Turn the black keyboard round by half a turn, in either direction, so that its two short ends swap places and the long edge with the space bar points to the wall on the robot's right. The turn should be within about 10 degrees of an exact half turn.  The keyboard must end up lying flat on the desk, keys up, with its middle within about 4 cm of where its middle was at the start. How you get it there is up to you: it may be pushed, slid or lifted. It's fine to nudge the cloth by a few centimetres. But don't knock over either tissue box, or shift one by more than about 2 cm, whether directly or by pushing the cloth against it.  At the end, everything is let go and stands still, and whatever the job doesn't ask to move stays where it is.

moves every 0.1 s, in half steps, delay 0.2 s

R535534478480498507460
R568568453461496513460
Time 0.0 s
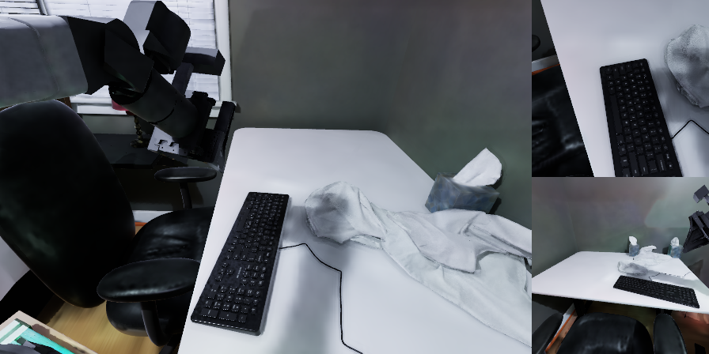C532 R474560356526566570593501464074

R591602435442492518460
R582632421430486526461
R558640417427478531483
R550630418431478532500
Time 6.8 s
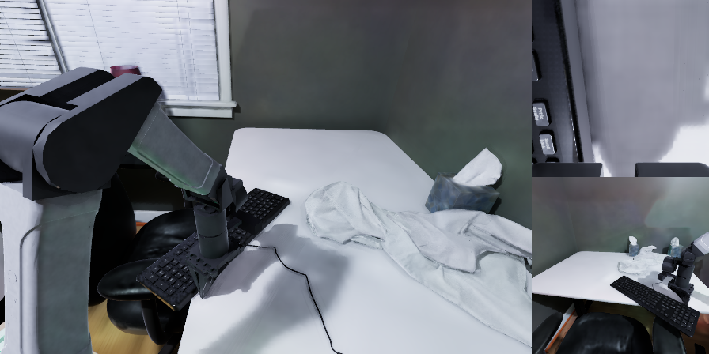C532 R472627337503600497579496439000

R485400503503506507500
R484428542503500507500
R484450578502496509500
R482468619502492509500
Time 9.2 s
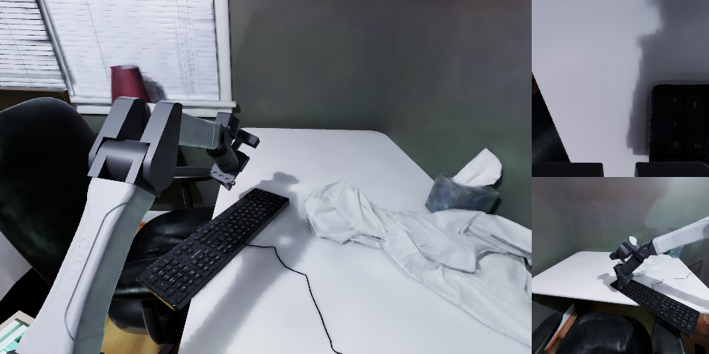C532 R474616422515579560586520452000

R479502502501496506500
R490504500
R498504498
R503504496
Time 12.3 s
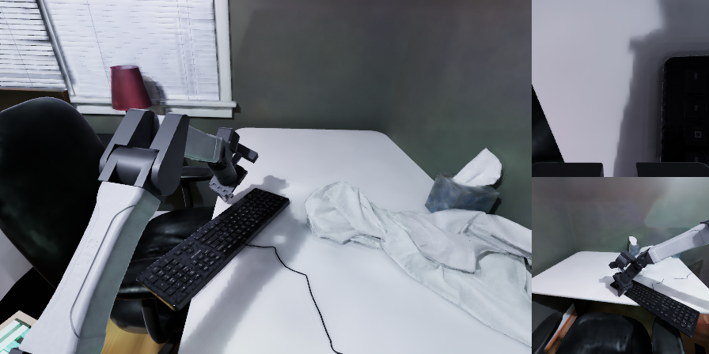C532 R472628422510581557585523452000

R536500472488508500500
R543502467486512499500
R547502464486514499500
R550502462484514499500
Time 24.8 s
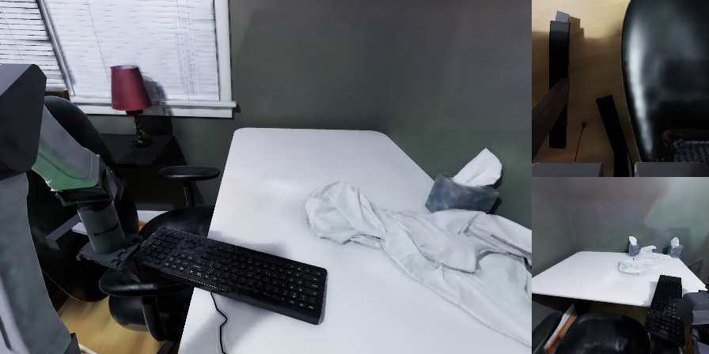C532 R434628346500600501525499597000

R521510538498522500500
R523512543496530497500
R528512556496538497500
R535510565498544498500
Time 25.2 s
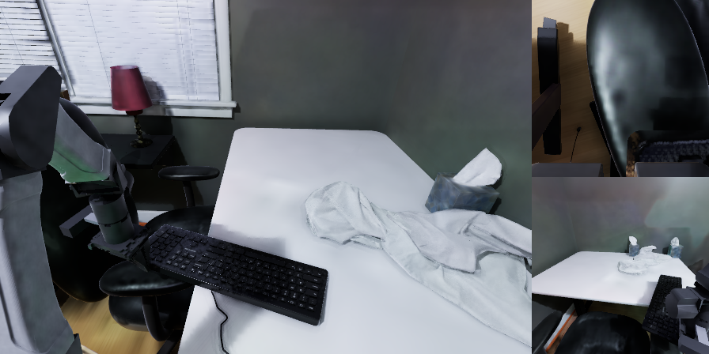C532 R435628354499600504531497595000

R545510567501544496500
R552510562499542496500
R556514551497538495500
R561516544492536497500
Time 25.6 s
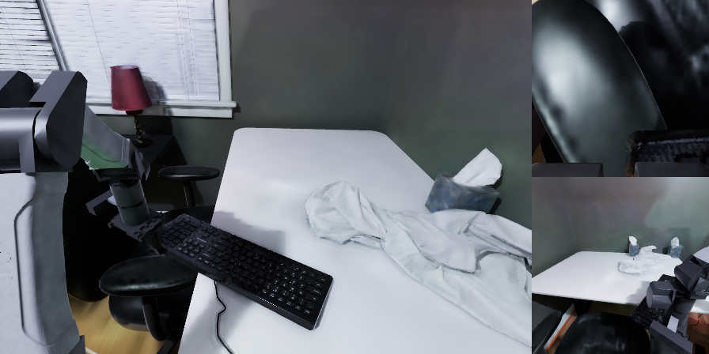C532 R438627367500600507548494588000

R564516538492536497500
R567518535492534497500
R570514529492534497500
R573512526492534497500
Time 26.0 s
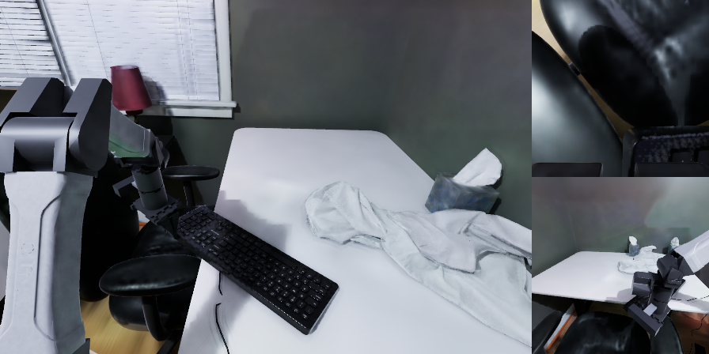C532 R445626379501599511561491579000

R575510522492534499500
R580510521492534499500
R577516514492532499500
R570522507492532501500
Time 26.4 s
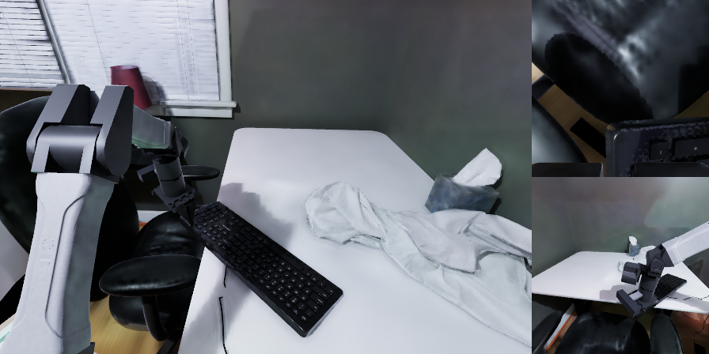C532 R454623389503599515571487569000

R565530500491530502500
R565534500491530502500
R569534500495532503500
R569534502498532502500
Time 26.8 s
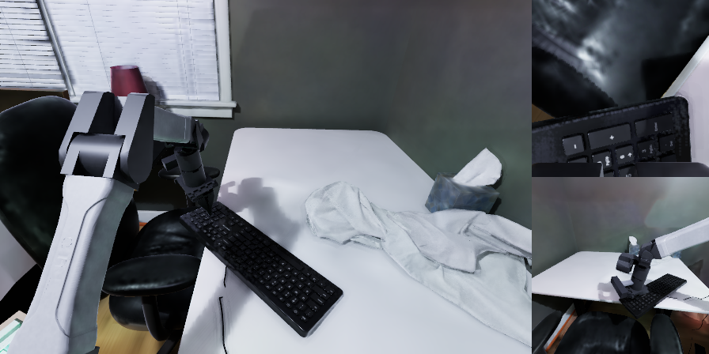C532 R465621398506598521579482558000

R571536501502532502500
R572538505506532501500
R574538509510532500500
R578536518516532499500
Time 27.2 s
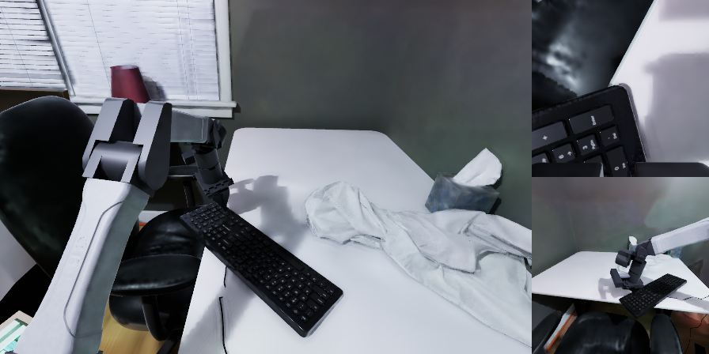C532 R475621401509596526586480547000

R581534523520530500500
R583532525523530498500
R584536521523530498500
R584538517523530498500
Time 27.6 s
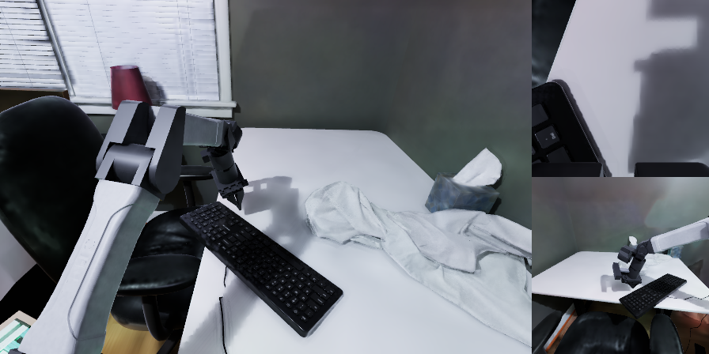C532 R485621405514593533591475533000

R558544507514522501500
R534552494504516503500
R480558478488504512500
R441562465478498520500
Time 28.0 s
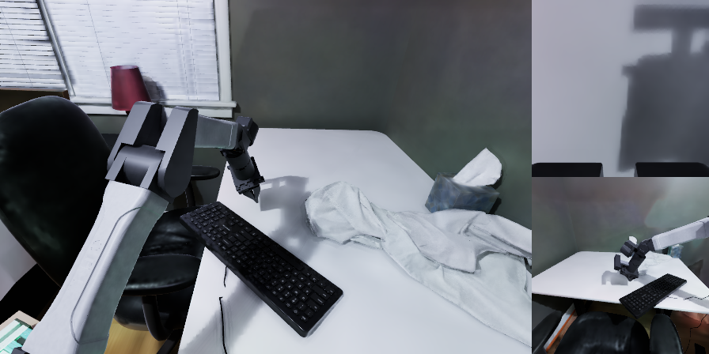C532 R497618410521587545593468519000

R430546461474494522500
R427530456472494521500
R442496459479496516500
R459464466489498514500
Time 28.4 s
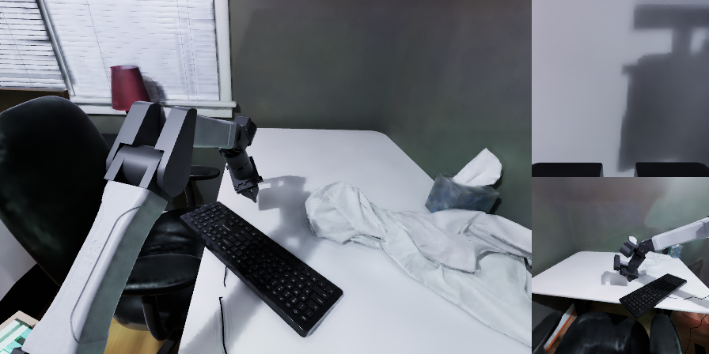C532 R493619410520588543593469520000

R475466471492500513500
R482466476496502511500
R485472483498502510500
R486480485498502510500
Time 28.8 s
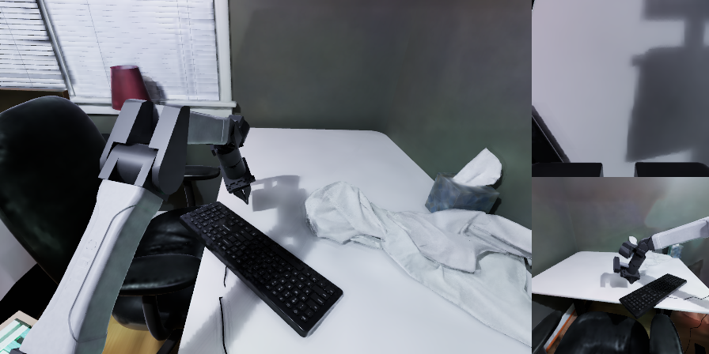C532 R489617407517591538593473523000

R486486485498502510500
R484488485498502510500
R488488488498500510500
R492492490499500506500
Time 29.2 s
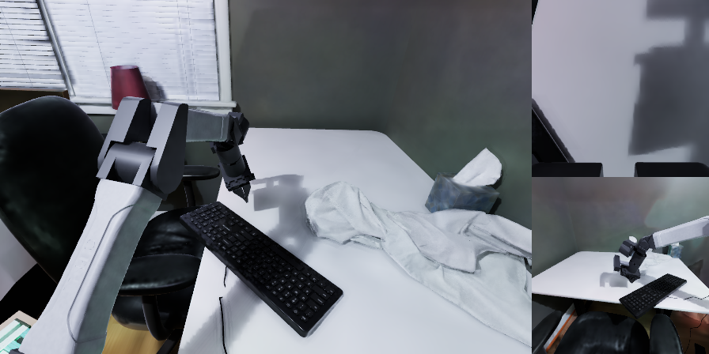C532 R489616406516591538594474523000

R496500491
R499508494
R501510494
R501510494
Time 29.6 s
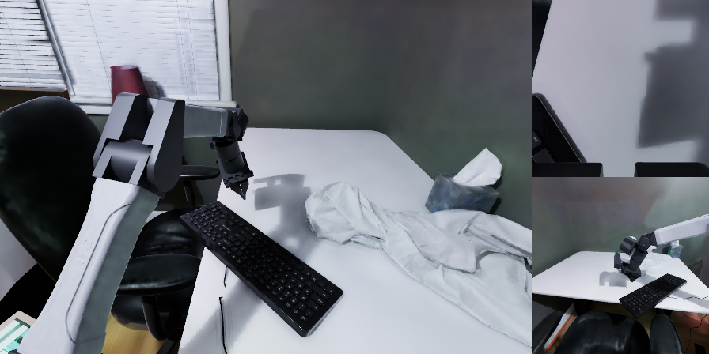C532 R487613406514591539594476523000

R503510494
R501510496
R501510496
R501508496
R503508496
R502506498
hold
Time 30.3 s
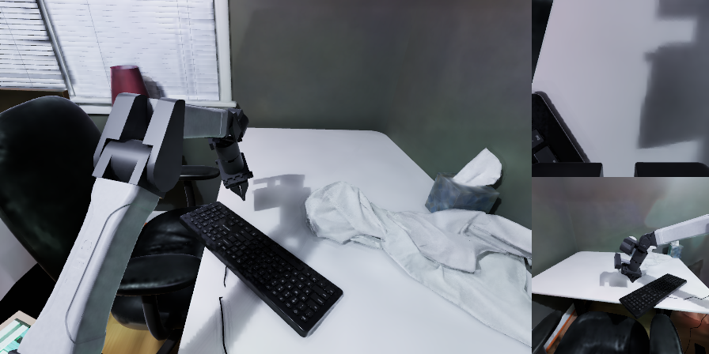C532 R487614405513592538594477523000

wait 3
R502488502
R502476502504500499500
R475474469486488501500
R446474437466478506500
R419476400450466507500
R395476383443456510500
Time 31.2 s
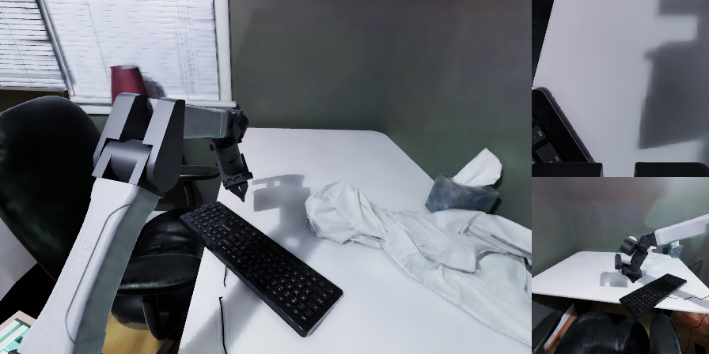C532 R486614403512593535594478525000

R382472377450450509500
R382478365456446508500
R394496369468446506500
R405510385479446504500
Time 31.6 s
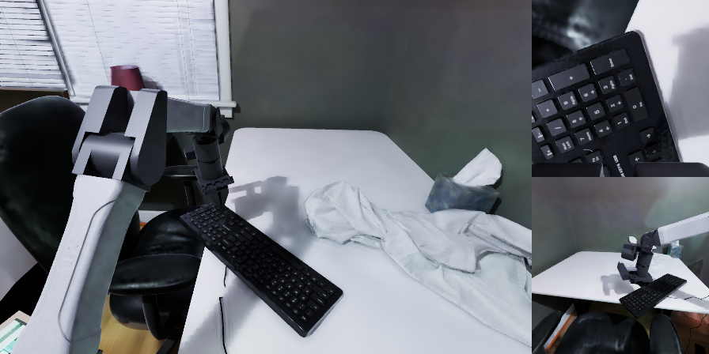C532 R471613386504599511589491546000

R435526431491452502500
R460536483504456503500
R485528524514470503500
R495512538518482503500
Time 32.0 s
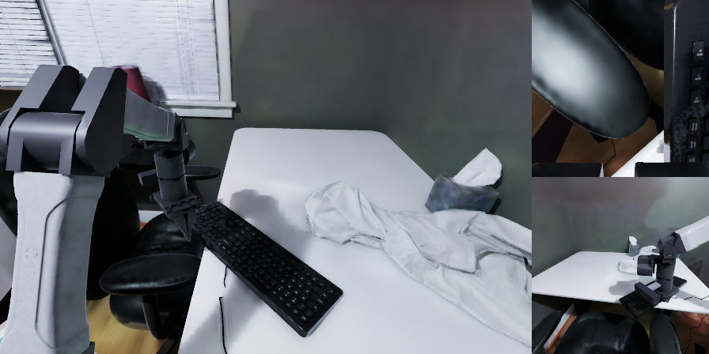C532 R457615364501600492575505566000

R497500540518488503500
R496498534514492503500
R495496528512492502500
R495496526510494502500
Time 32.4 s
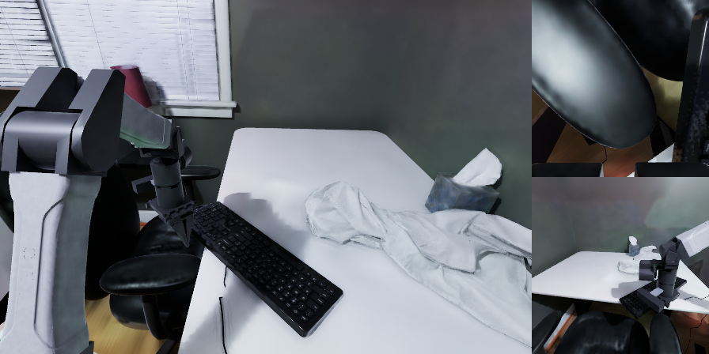C532 R456618364501600494570504571000

R496496522510494502500
R495494517508496501500
R496494511506498501500
R497494506
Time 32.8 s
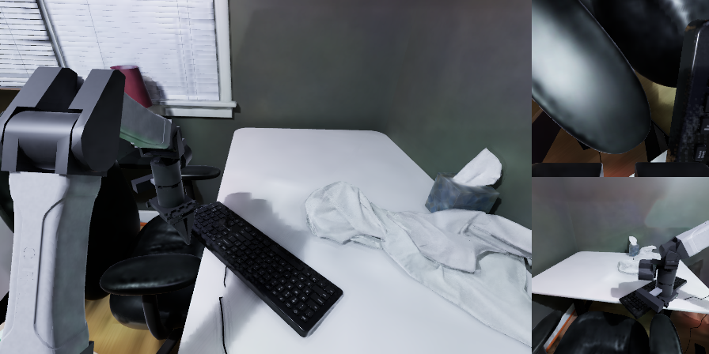C532 R456619366501600497568502573000

R498496502
hold
hold
hold
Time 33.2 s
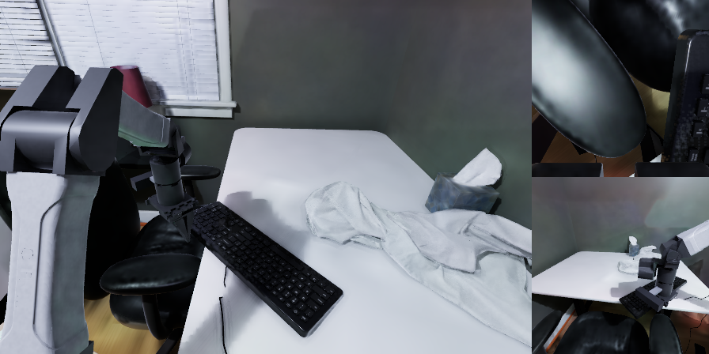C532 R456618367500600499568501574000

R500522500
R502546498
R500554498
R501558492
R502552490492502499500
R504550491492502499500
R508548489490502500500
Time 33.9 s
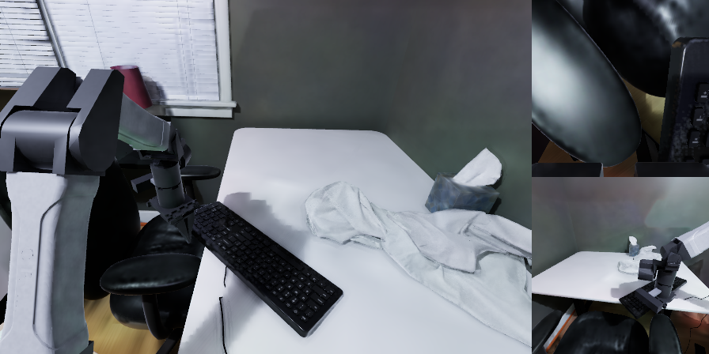C532 R456620369500600503568498574000

R514546490488504500500
R521542496488506500500
R528538503490508500500
R537530519494510499500
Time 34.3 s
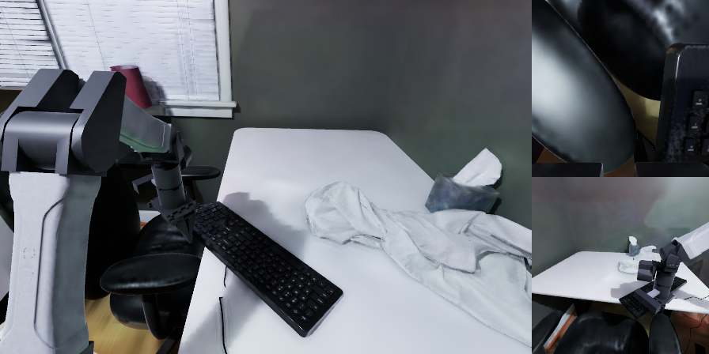C532 R456622370500600504568497574000

R546524527496512497500
R553522532499516496500
R558524529497518495500
R566528530495524493500
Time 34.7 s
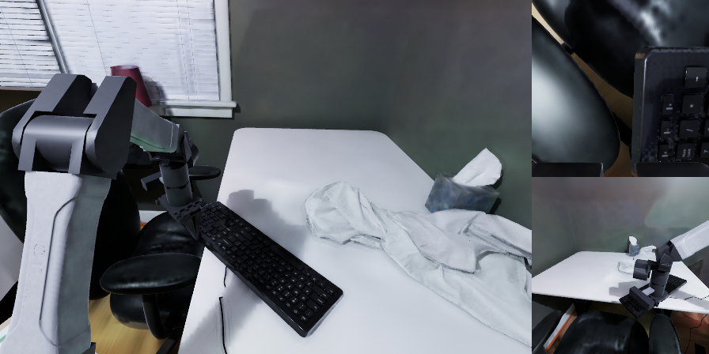C532 R459623376501600507570495571000

R575530532495528493500
R580532527495532493500
R584532517493534493500
R582532509493536495500
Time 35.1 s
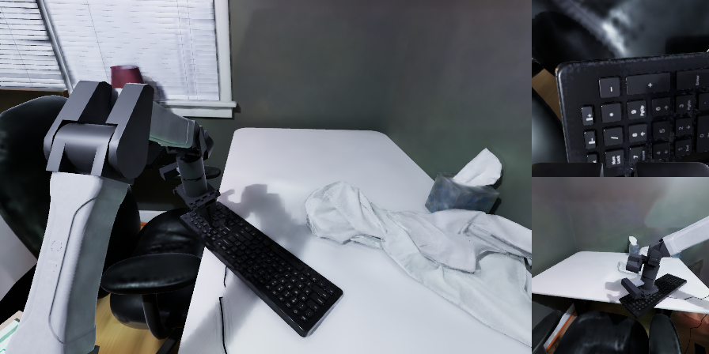C532 R467622386502599515575489565000

R579534504493536495500
R578536498493536495500
R578538494493536495500
R579542492495538495500
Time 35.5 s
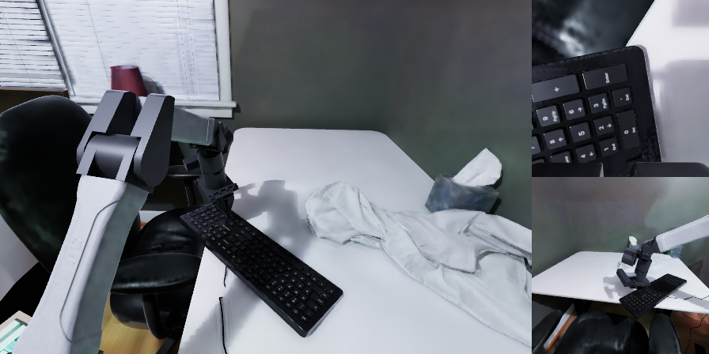C532 R478621394505597522583484554000

R581542492499538496500
R583542493503538494500
R587542502507538493500
R590540508514538492500
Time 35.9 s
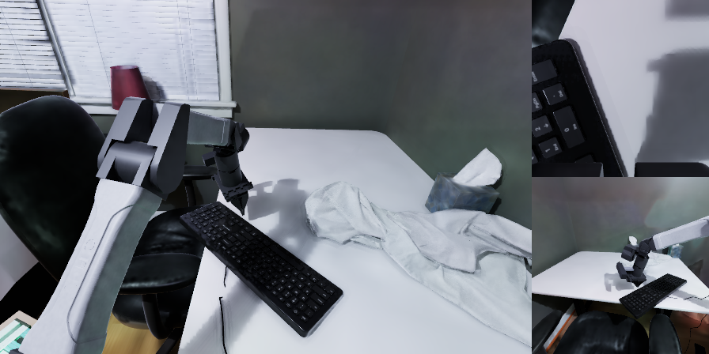C532 R488621397509596526589481541000

R593540513516536491500
R570540507510530492500
R549542499501522494500
R495546485489512504500
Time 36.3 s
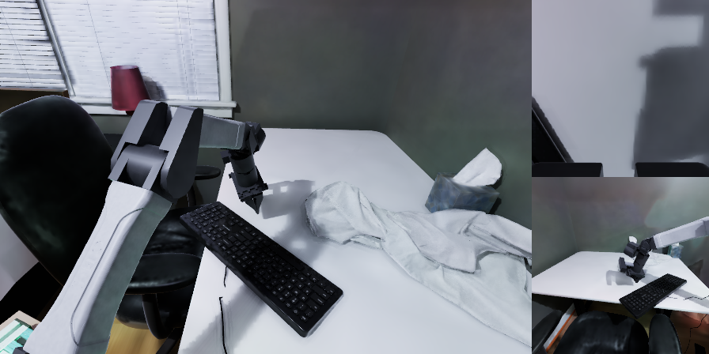C532 R498620400514593533593476527000

R454546475479504514500
R442532471477500514500
R441516467475500514500
R456488465480500511500
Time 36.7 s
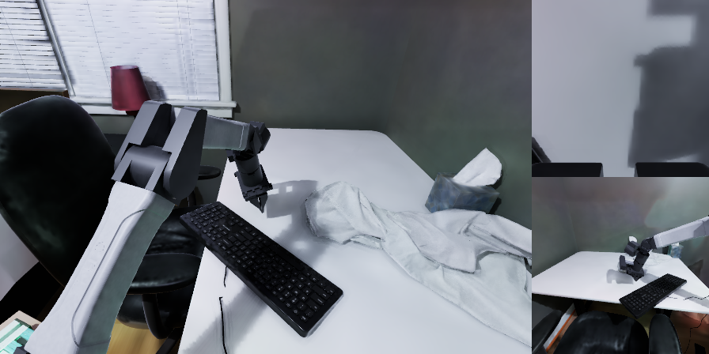C532 R499620400516593534594476523000

R474458467486504508500
R489444470493506505500
R496430477498508502500
R534442461496508499500
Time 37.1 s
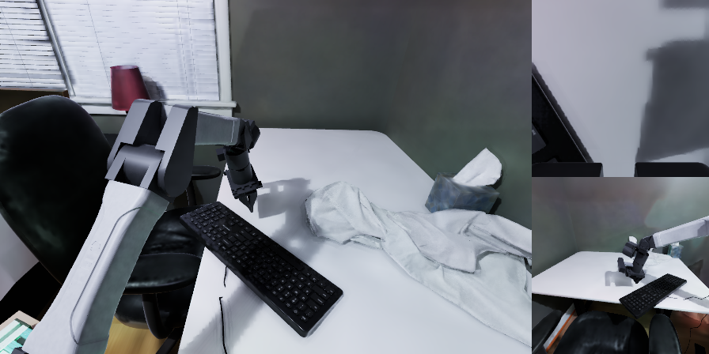C532 R492618398511595529594480528000

R570466442490510500500
R605490414484512499500
R636504393480514500500
R650504383480514498500
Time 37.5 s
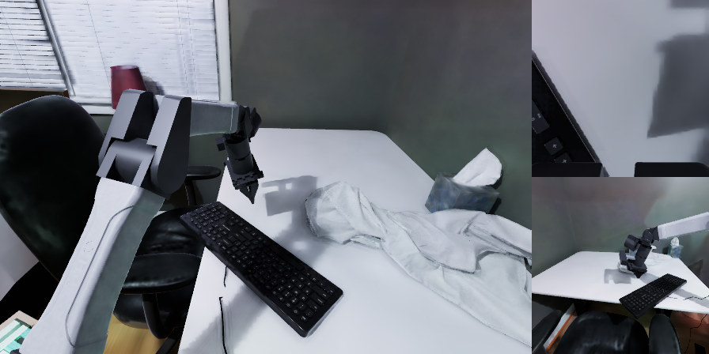C532 R495610396513594530594479527000

R644504382482512499500
R637502387487510496500
R636502393489508494500
R635502395492508490500
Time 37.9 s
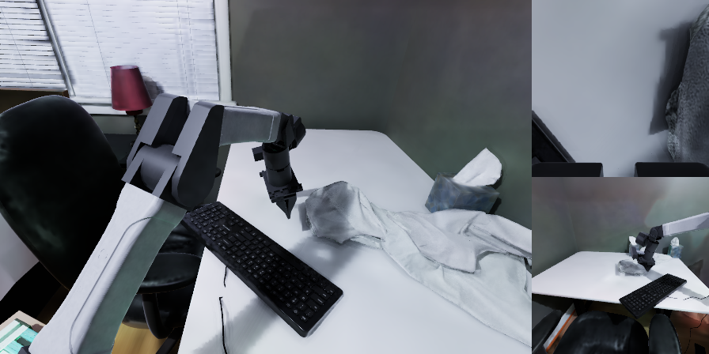C532 R520610381517596524596478518000

R636502399494506489500
R631514408497504485500
R631526418497502481500
R597546447494492487500
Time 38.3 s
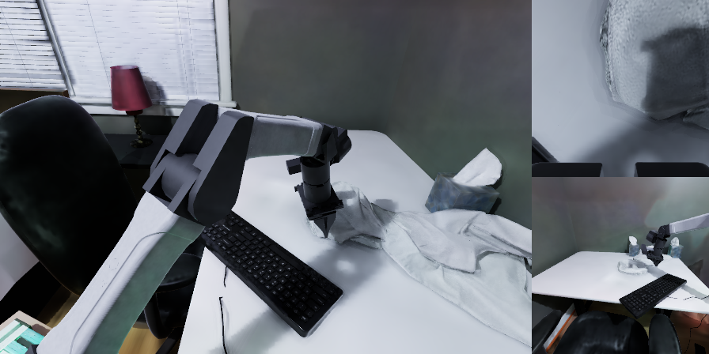C532 R540610364522595521596475513000

R563564465487484492500
R532568479486486499500
R512568488487490504500
R506558487489496504500
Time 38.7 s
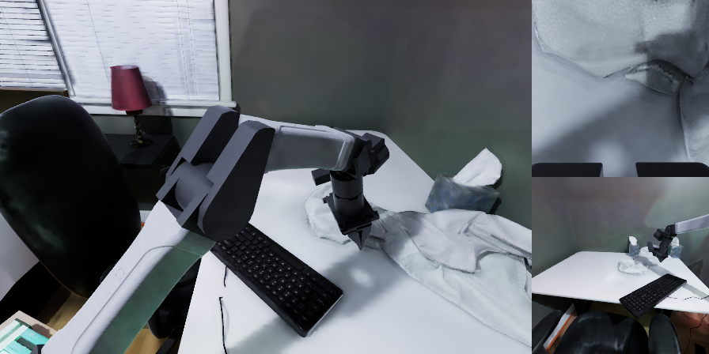C532 R555609356529593523593467515000

R506548489491500502500
R506546489491502502500
R504546487491502504500
R503544486491502504500
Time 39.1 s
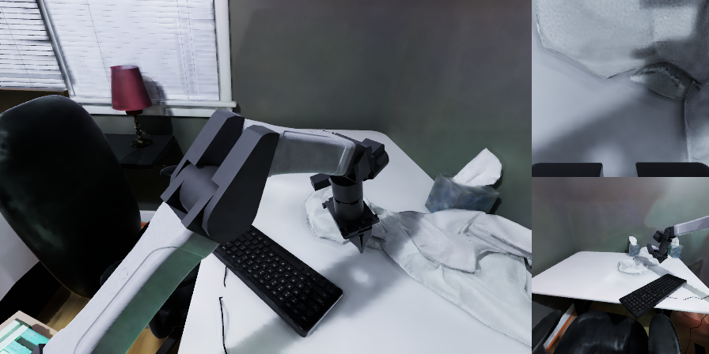C532 R555611356529593522593467519000

R502532488493502503500
R503510492
R507494495
R507492497
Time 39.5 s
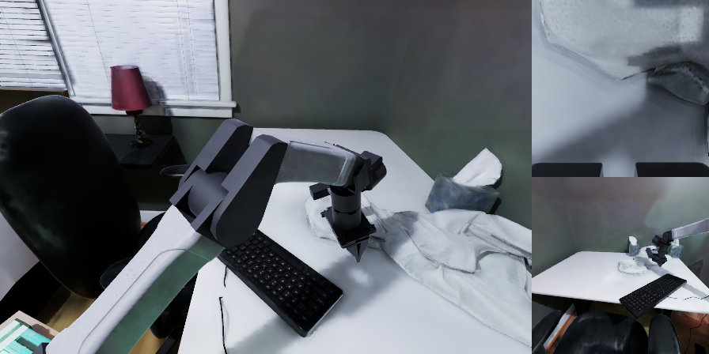C532 R555618356525595519594471520000

R505492497
R502492498
R502492500
R502492500
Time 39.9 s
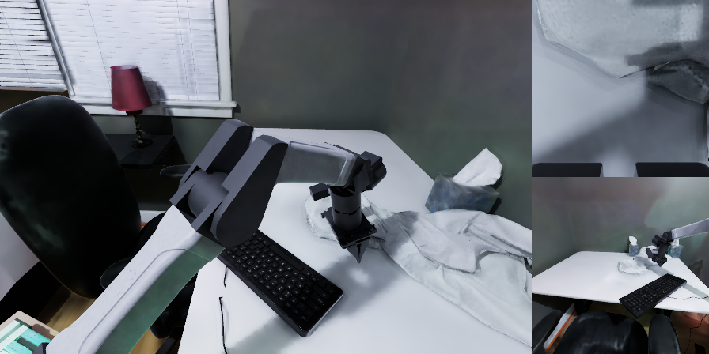C532 R555618355526595519593470520000

R500494500
R500494500
R500494500
R500494500
R500494500
R500494500
R500494502
R500494502
R500494500
R500494500
R500468500500494498500
R500440502498488498500
R457440510499484496500
R417446519499480494500
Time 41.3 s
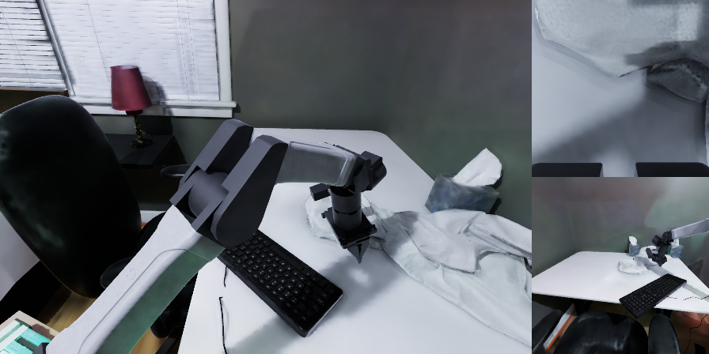C532 R555618355527595518593470520000

R371466525497480495500
R355488547499476494500
R349504556501478492500
R351508550501484492500
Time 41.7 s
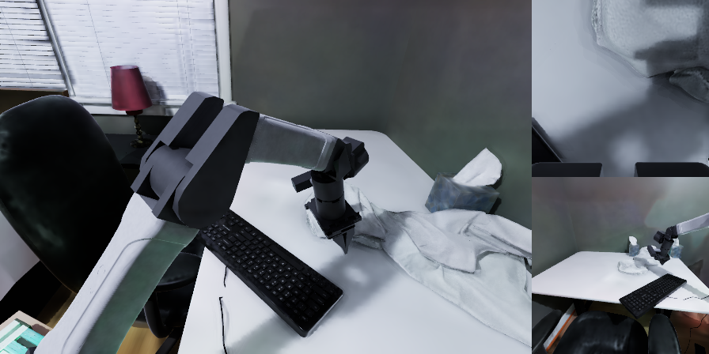C532 R543610356527594519590469529000

R352502544502488490500
R351496546504490489500
R345494545506492489500
R342496542506492491500
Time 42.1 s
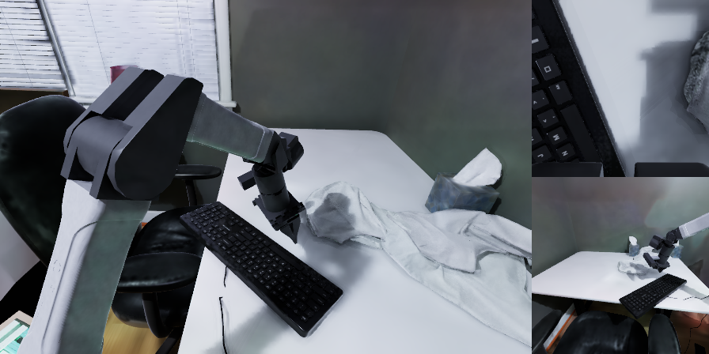C532 R516612364526594520584468543000

R341500538503494492500
R341502534501496494500
R344504530501496494500
R345504524499496494500
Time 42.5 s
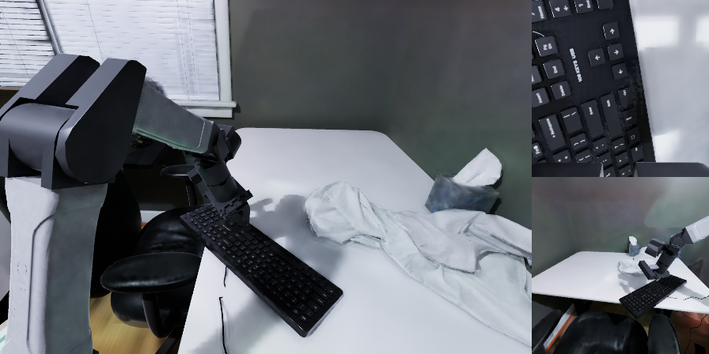C532 R489610372527593525577463552000

R352506518497496493500
R357506514495496495500
R367520514491496494500
R375540514489496494500
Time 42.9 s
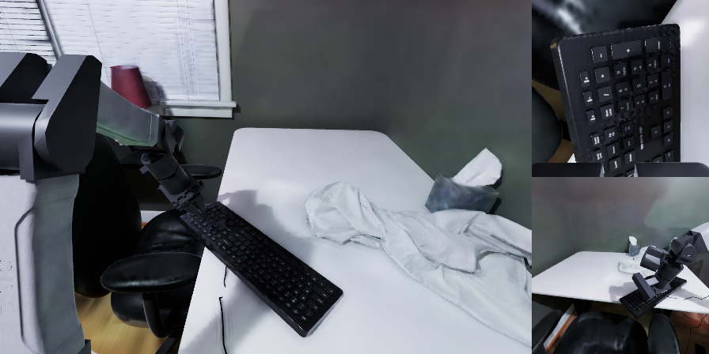C532 R462609379528591531571459557000

R415564497485496491500
R453576481481494490500
R488558479483500491500
R505544483487502494500
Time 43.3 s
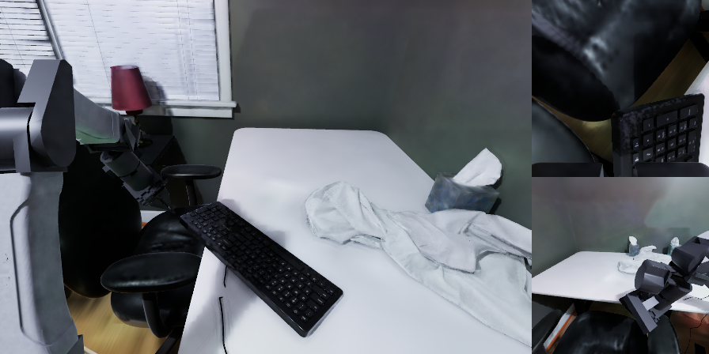C532 R442611384527590534565457562000

R507536485491504496500
R505532485491504496500
R503532484491504496500
R503532484491504496500
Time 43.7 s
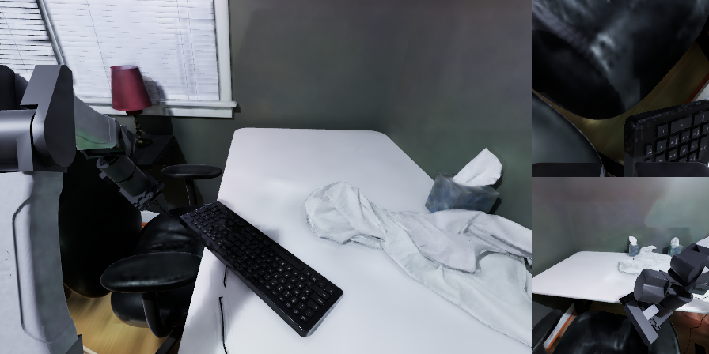C532 R441614384528590532564457564000

R504530487492504499500
R504520489494502499500
R501510492
R499504494
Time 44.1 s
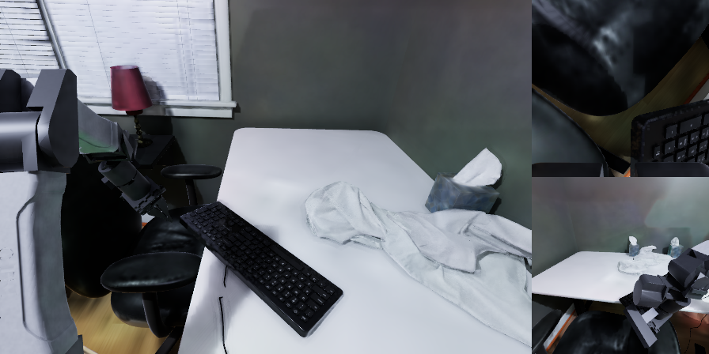C532 R442617383530591530564458564000

R501504494
R501502496
hold
hold
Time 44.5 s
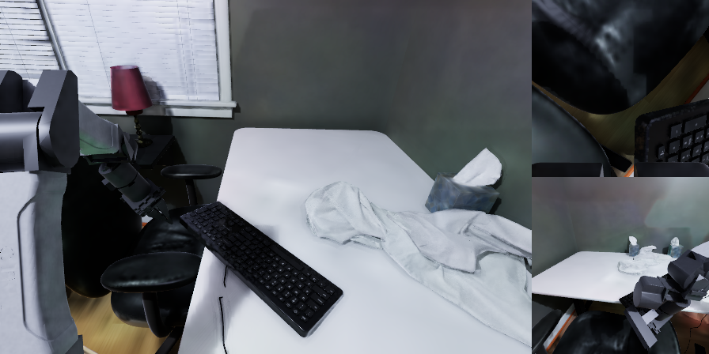C532 R442618382530591529564459564000

hold
R500506500
R500512500
R500518500
R499520504
R499522508
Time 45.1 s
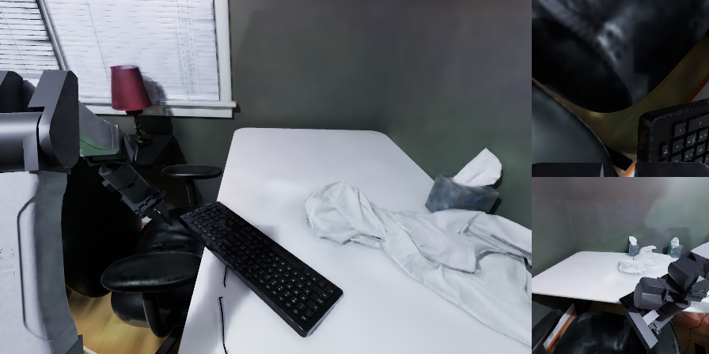C532 R442618381530591528564459565000

R499522508
R499520508
R499520508
R498516510
